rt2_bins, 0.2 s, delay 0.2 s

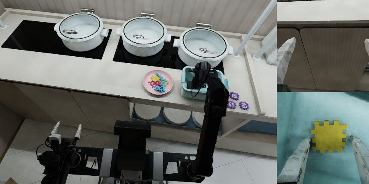R 467 -332 24, 29 6 -95, 20 -98 0, 59. L 134 330 112, 100 -1 -6, -1 -100 -6, 99. Camera -120 -27 894, 52 3 -85, 8 -100 1

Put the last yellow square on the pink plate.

0 128 128 128 128 128 128 104 128 128 128 128 128 128 0
